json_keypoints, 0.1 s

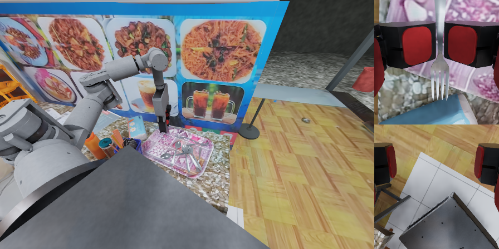R 416 -424 261, 29 0 -96, -65 -73 -19, 106. L 541 498 58, -1 0 -100, -87 -49 1, 2. Base. Head 35 43. Camera 123 32 665, 60 42 -68, 58 -82 0
{"right": {"points": [381.8, -424.3, 375.9, 457.0, -378.2, 273.0, 375.0, -470.7, 248.8]}, "left": {"points": [541.7, 498.8, 178.2, 531.6, 493.1, 58.2, 550.4, 503.6, 58.1]}, "base": [0.0, 0.0, 0.000], "head": [0.610, 0.749]}

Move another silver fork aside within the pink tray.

{"right": {"points": [381.5, -424.4, 375.9, 456.9, -378.3, 273.1, 374.9, -470.8, 248.7]}, "left": {"points": [565.0, 497.5, 167.7, 555.6, 494.5, 47.7, 575.4, 500.0, 47.8]}, "base": [0.0, 0.0, -0.002], "head": [0.607, 0.749]}
